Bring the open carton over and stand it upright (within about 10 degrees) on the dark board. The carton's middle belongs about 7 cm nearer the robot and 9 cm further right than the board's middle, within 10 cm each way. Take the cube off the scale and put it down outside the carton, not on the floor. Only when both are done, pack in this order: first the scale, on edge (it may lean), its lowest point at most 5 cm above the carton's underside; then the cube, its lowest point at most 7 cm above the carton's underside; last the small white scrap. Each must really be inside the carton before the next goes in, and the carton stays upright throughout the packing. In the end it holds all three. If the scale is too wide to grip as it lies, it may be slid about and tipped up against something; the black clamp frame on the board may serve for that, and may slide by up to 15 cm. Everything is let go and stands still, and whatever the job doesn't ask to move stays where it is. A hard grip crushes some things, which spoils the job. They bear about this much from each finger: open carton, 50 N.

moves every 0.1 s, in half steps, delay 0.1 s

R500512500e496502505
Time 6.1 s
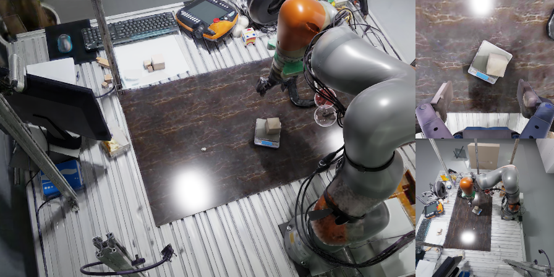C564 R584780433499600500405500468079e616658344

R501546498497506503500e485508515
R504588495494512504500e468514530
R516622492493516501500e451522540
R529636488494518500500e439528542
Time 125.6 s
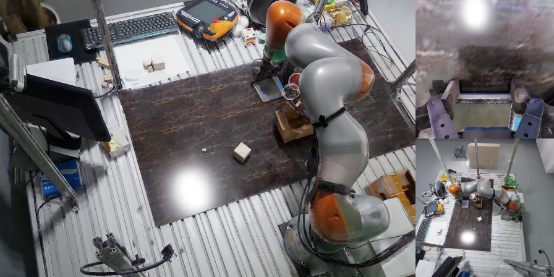C564 R594839490500600500409500459065e615711400

R500494478500480500500
R502496479500482500500
R503496477500482500500
R505496478500480500500
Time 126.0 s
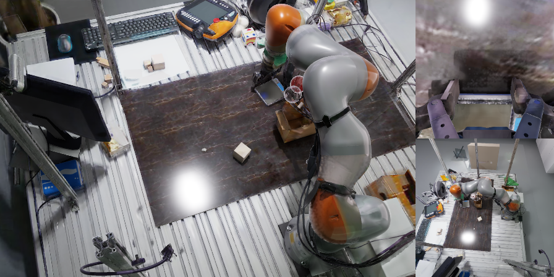C564 R594839486500600500415500448065e616707399

R507494479500480500500
R507496479500482500500
R507496477502482501500
R507496477502482501500
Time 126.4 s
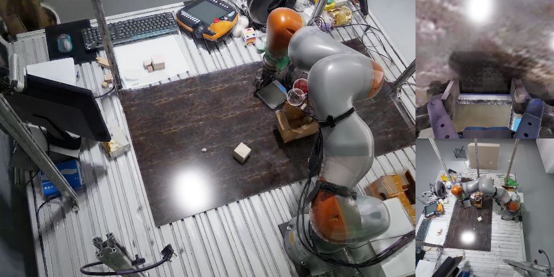C564 R594839482500600500423500436065e618703397

R509494478500482500500
R508496480500482500500
R510496480500482500500
R511496479500480500500
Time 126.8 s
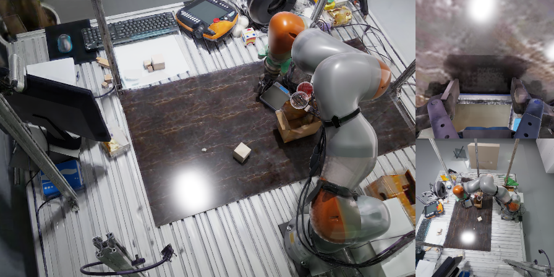C564 R596839477500600500435500424065e621699394

R513496479500480500500
R513498479500482500500
R514498482500482500500
R514496482499482502500
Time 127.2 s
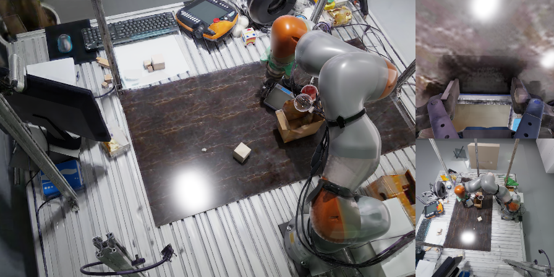C564 R598839474500600500445500416065e623696393

R513496484499486502500
R514496486500488500500
R502492496500494500500
R490488504
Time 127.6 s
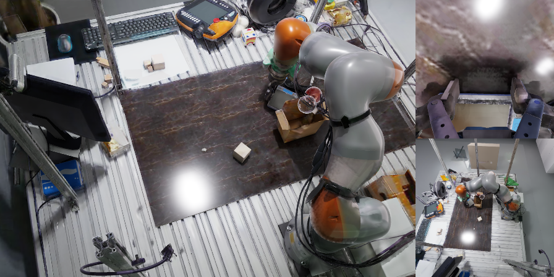C564 R600839471500600499454499411065e626694392

R489478506
R490472502
R494466504
R494464504
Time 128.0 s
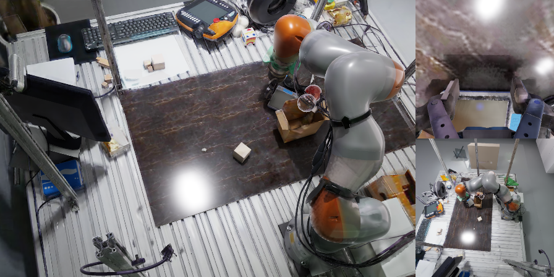C564 R599835471500600499454499411065e625693391

R494474504
R497486503
R497496501
hold
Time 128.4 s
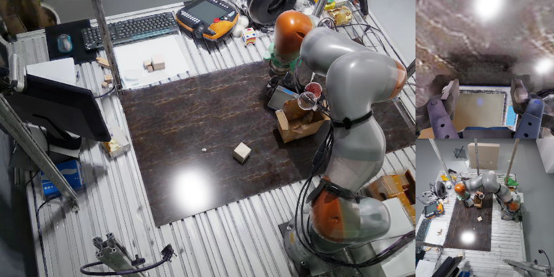C564 R598831472500600500454500411065e625692390

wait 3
R496498488497508497500
R497498475492514492500
R498500469489516489500
R499500482492512492500
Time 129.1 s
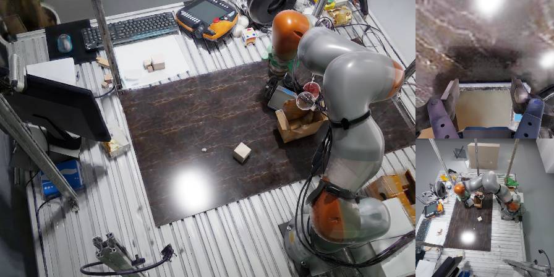C564 R598831468503600496448498415065e623692390

R499504482492512492500
R502504475490516492500
R498504469489516489500
R500504480492512492500
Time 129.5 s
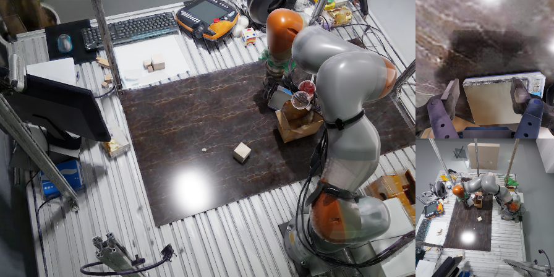C564 R598830463508599489439496421065e619693391

R499504482492512492500
R502504475489516491500
R499504471489518491500
R499506482492512492500
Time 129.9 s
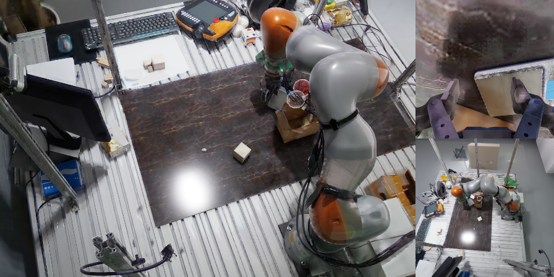C564 R597830458512597481431494428065e615695392

R501504481492512492500
R500504474490516492500
R500504470489518491500
R500504480492512492500
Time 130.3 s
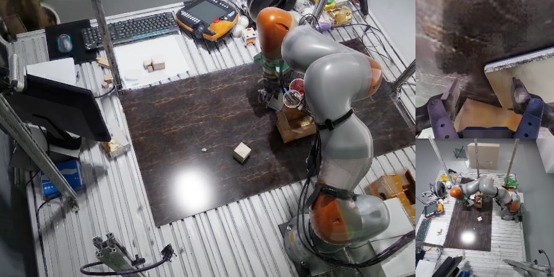C564 R597830453514595473423494436065e612698393

R501506481492512492500
R500504474489516491500
R500504470488518488500
R500506480492512492500
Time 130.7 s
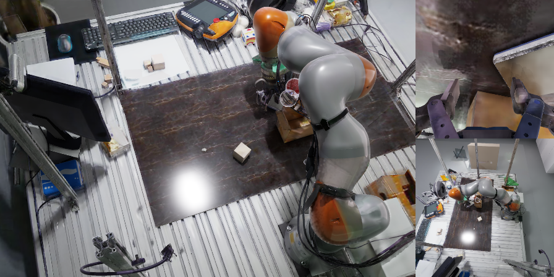C564 R597830448517592465416495445065e610702395

R500506480492512492500
R502502475490516492500
R501504472489518491500
R501506481492512492500
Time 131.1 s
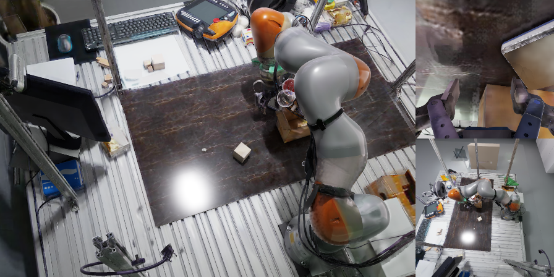C564 R596830443518588456410496456065e608706397

R501506481492512492500
R501504472489516491500
R502504470489518489500
R502506479492512492500
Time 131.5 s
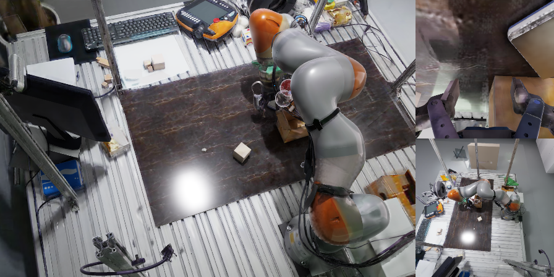C564 R596830438518584449406499466065e607709398

R504508484497504497500
R507510483
R508508480
R510504482
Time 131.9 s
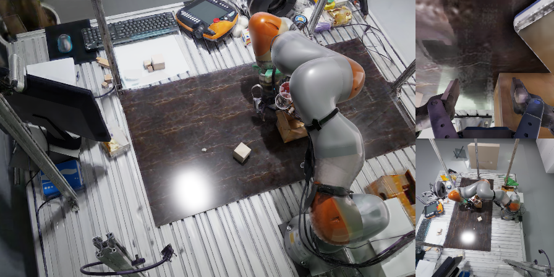C564 R596831435518583447405500468065e606709398

R511502485
R511500485
R511500485
R511498485
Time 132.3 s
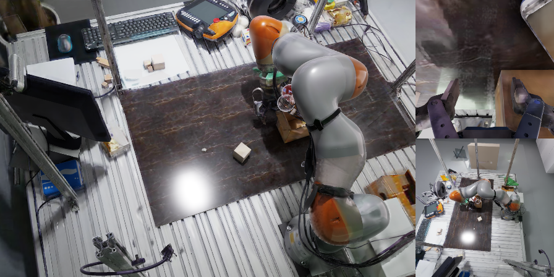C564 R597832431518583447405500467065e607706397

R510500487
R510500487
R511500485
R511498485
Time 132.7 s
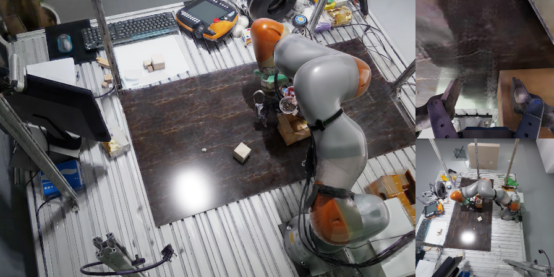C564 R598832428518583447405500467065e607703396

R509500489
R508500492
R503498508
R500496522
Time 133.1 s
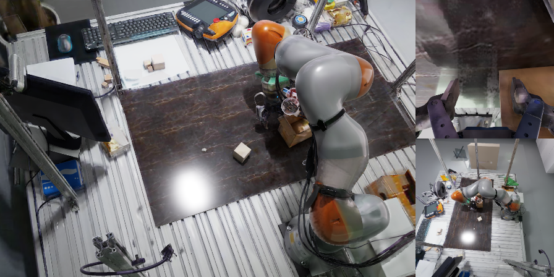C564 R599831426518583447405500467065e608702395

R494498530
R496502520
R496502520502498501500
R496500524504496502500
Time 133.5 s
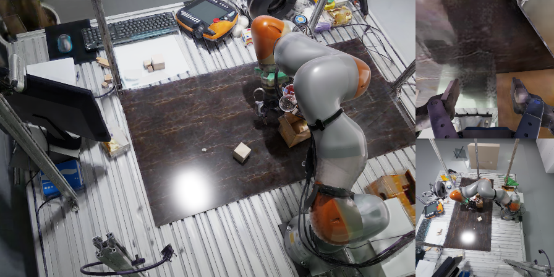C564 R598830431518583448405500468065e607704396

R496498531504494502500
R499500519
R500502520507490503500
R503502525513482505500
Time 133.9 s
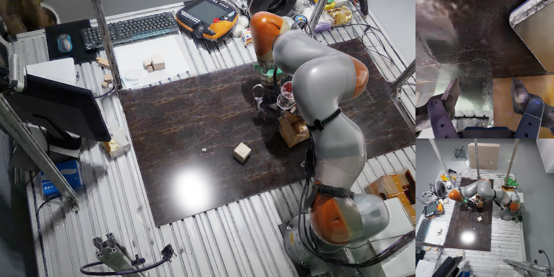C564 R597830436519585451407500464065e607705397

R502496527516480504500
R504496528516480504500
R506498526517480507500
R509498525515480506500
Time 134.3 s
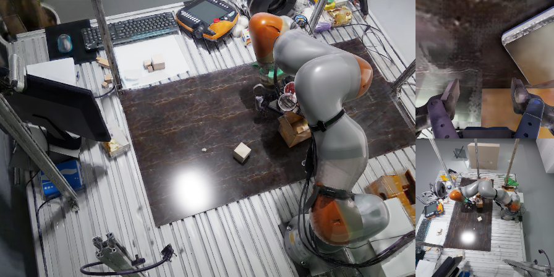C564 R598831442521590463413501451065e607699393

R514496523517478507500
R515500526521474507500
R518498520521474507506
R516496518518478508506
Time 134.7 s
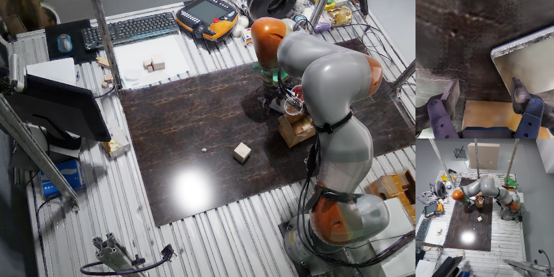C564 R599831448522595479422504437065e609691388

R517496511515484506505
R519498512513484505500
R516500513511484505500
R517500511512486503500
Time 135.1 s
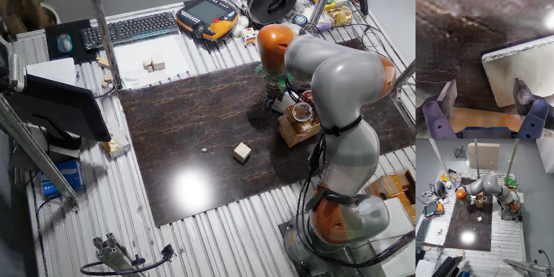C564 R601831451519598493432508427071e612684383

R513500510510488502500
R512500507509488504506
R511500509509490504506
R515500506507492503505
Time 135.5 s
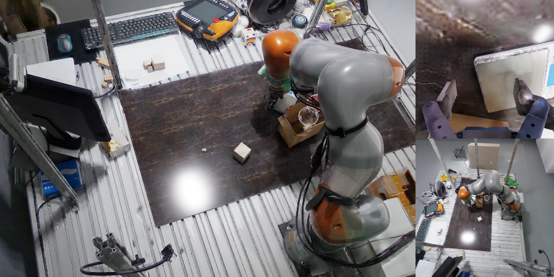C564 R603832453517599502438512422074e615680379

R510500506507492503500
R512502507506492502500
R510500506506492502500
R508500506504496502500
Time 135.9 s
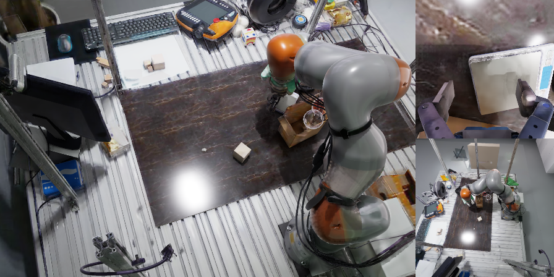C564 R604832455514599508444515419076e617678377

R509500504504496500500
R507502505504494500500
R507502503504494502500
R509500504504496502500
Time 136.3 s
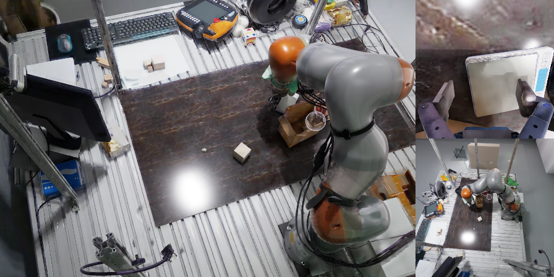C564 R605832456514598511446516417076e618677376

R509500504504496502500
R507500503504496502500
R509502504504496502500
R509502504504496502500
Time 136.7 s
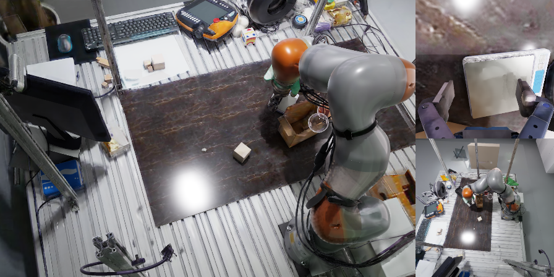C564 R605832457512598514449518416076e619676375

R509500504504496502500
R507500503504496502500
R507500505504496502500
R507502505504496502500
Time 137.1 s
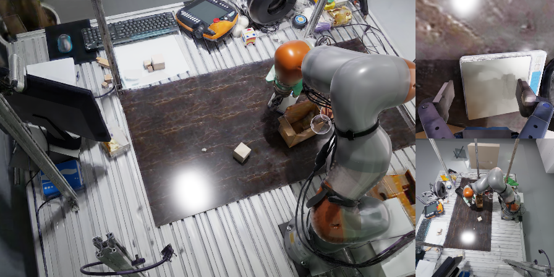C564 R606832458510598517451519415076e621675374

R507502503
R506500500
R504500500
R504500502
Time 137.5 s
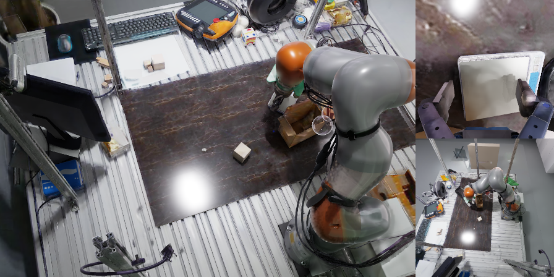C564 R606832458510598518452520415076e621675374

hold
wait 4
R507504499
R512508496
R514512493
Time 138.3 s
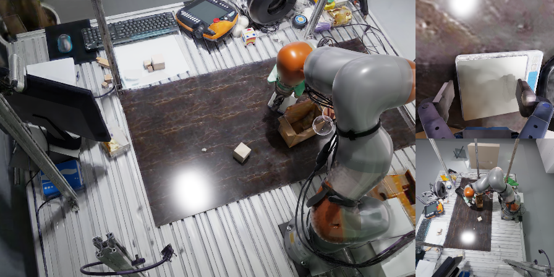C564 R607833458509598518452521415076e622675374

R514512493
R513512495
R512512496
R510512496
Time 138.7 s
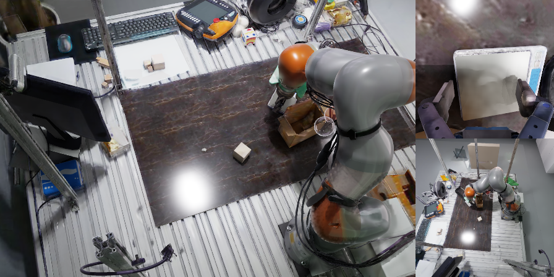C564 R609834458509598518452521415076e623675374

R511510494
R510508496
R510508496
R508506497
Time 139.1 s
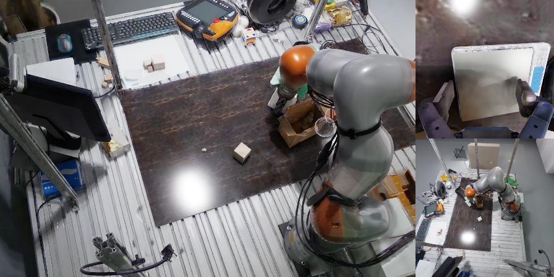C564 R610836457509598518452521415076e623676375

R506506496
R505508498
R505508498
R505508498
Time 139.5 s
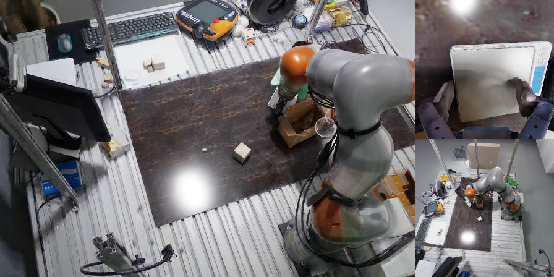C564 R611837457509598518452521414076e623676375

R505508498
R505508498
R505506498
R505506498
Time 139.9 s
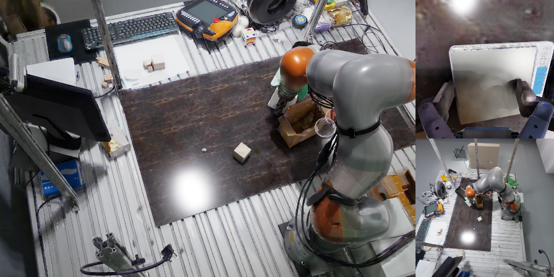C564 R611838457509598518453521414076e623676376

R503506497
R503506497
R503506497
R503508497
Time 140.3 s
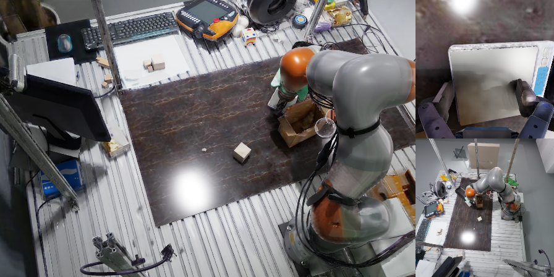C564 R611838457509598518453521414076e623677376

R503508497
R502510496
R502508494
R502508494
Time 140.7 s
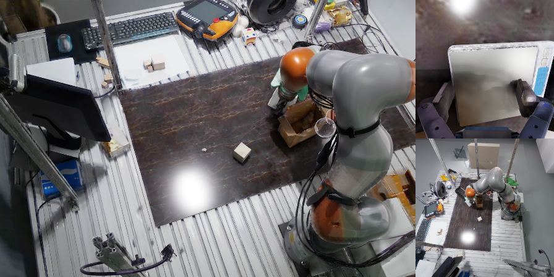C564 R611838458509598519453521415077e623677376

R500500500500500500500
R500500500
R500490500
R501490498
R500494500
hold
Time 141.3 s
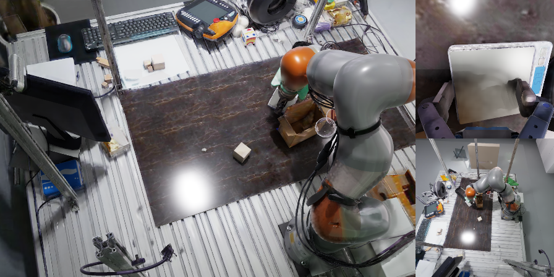C564 R611837458509598519453521414076e623676375

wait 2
R497490492
R496482490
R496484494500500500493
R498492499500500500493
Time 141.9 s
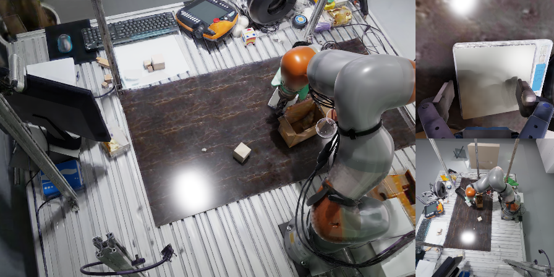C564 R611835457509598519453521415076e623675374

R499498497500500500494
hold
hold
hold
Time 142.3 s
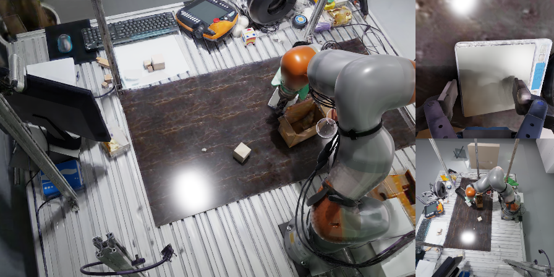C564 R611835456509598519453521414069e623675374

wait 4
R500500500500500500510
R500500500500500500510
R500500500500500500509
hold
hold
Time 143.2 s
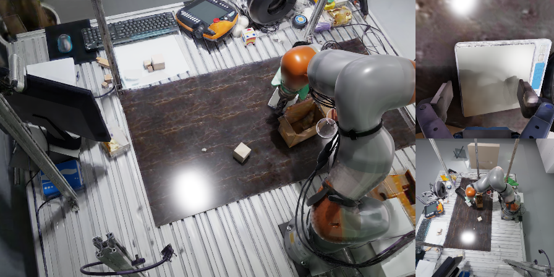C564 R611835456509598519453521414079e623675374

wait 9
R502506501e498504504
R506516502e497510512
R506522500e496512514
R505516498e497510512
R501508498
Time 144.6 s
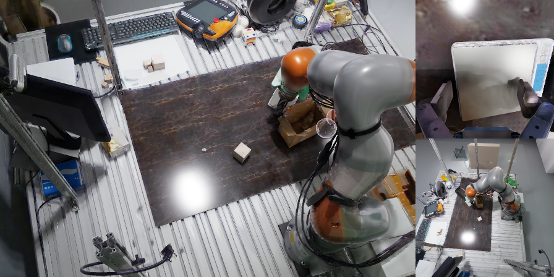C564 R612837457509598519452521415079e623675375

hold
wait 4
R500502500
R502504501
hold
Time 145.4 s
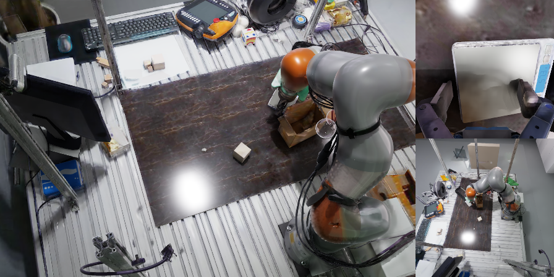C564 R612838457509598519452521415079e623676375

R500504500
hold
R500504500
hold
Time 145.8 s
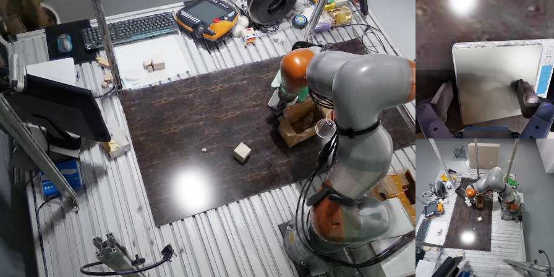C564 R612839457509598519453521414079e623676376

R502504501
R502504501
R502504501
R501504498
R501504498
R501504498
R501504498
R501504498
R501504498
R501504498
R501504498
R501504498
R501504498
R501504498
R501504498
R501502498
R503500499
R504500502
R505500504
R506500507
R506500507
R505500504
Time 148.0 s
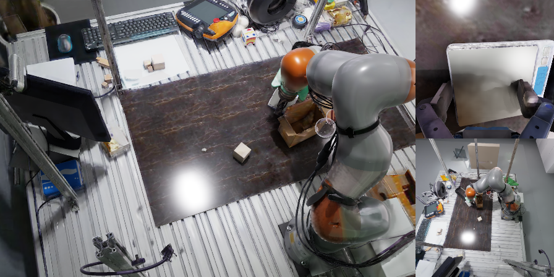C564 R612839458509598519453521414079e623677376

R505500504
R505500504
R505500504
R503500503
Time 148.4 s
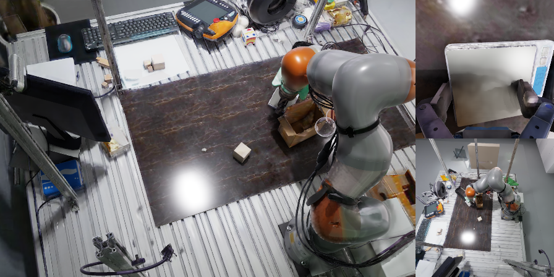C564 R613839459509598519453521414079e623677377

R503500503
R503500503
R506500502
R505502504
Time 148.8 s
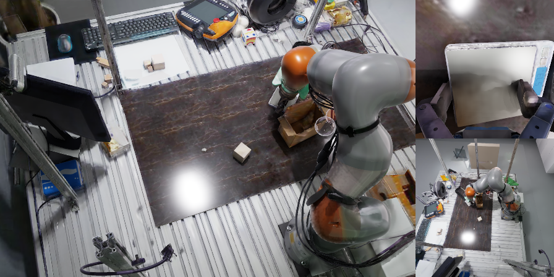C564 R613839460509598519453521414079e624678377

R505502504
R507502505
R507502505
R508502508
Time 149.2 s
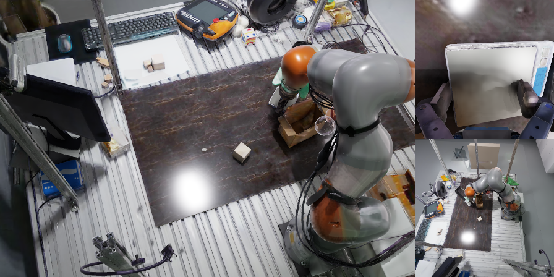C564 R613839460509598519453521414079e624678377

R508500508
R508502506
R508502506
R507500505
R507500505
R507500505
R507502505
R508502506
R508500506
R507500505
R507500505
R507500505
R507502505
R508496506
R508492506
R507488505
R507484505
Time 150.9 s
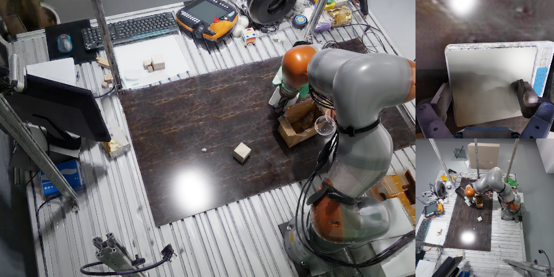C564 R613839460509598518453520414079e624678377

R506482507
R506480507
R505478509
R505476509
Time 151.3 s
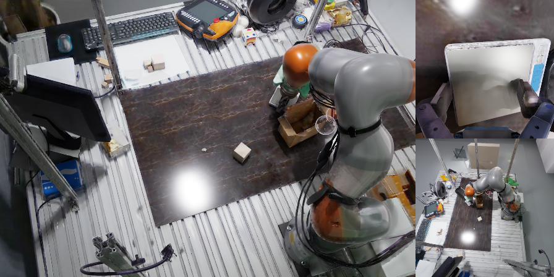C564 R614836460509598518453520414079e625677376

R504474510
R506472511
R505470513
R507468514
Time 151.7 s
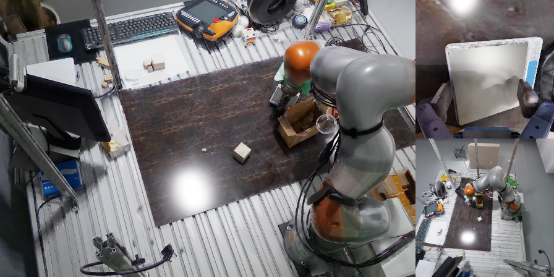C564 R614833460509598518453520414079e625675375

R508466516
R508466516
R509468519
R509468519
